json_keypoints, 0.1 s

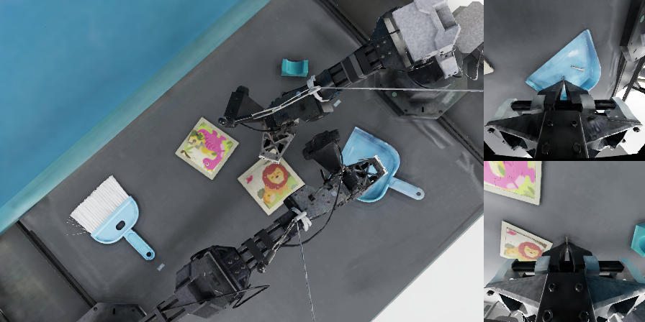R 116 -128 12, -1 0 -100, 48 -88 0, 2. L -79 -190 18, -7 -43 -90, -19 -88 44, 2. Camera -37 123 1396, 12 -10 -99, -67 -74 0
{"right": {"points": [117.8, -127.2, 132.2, 110.8, -118.0, 12.2, 121.5, -137.4, 12.1]}, "left": {"points": [-70.6, -138.5, 125.9, -80.7, -200.1, 22.8, -76.6, -180.8, 13.2]}}

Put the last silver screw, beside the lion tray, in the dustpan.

{"right": {"points": [116.7, -127.9, 129.1, 110.2, -120.5, 9.1, 119.8, -138.0, 9.2]}, "left": {"points": [-72.0, -139.5, 126.9, -83.5, -209.0, 28.0, -76.6, -176.8, 11.4]}}
